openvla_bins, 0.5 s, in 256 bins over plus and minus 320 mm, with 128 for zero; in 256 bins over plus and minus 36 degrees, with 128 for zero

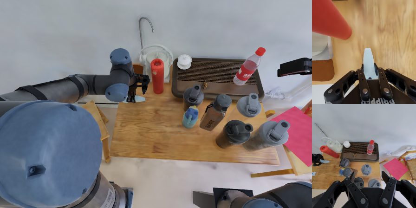R 382 -85 420, 6 -1 100, 100 0 -6, 87. L -122 -32 844, 4 47 88, -7 88 -46, 37. Camera 769, -4 -46 -88

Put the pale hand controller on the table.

128 128 128 128 128 128 255 128 130 131 128 128 128 154
